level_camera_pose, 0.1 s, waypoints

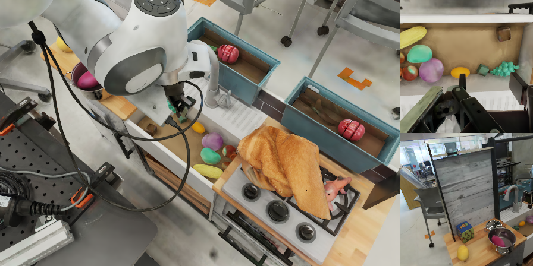R -72 648 397, -3 100 7, -78 -7 62, 57. Camera 766, 0 90 44, 100 0 0
R482662349497600507422493562057

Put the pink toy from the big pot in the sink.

R462657359492599508424489564056
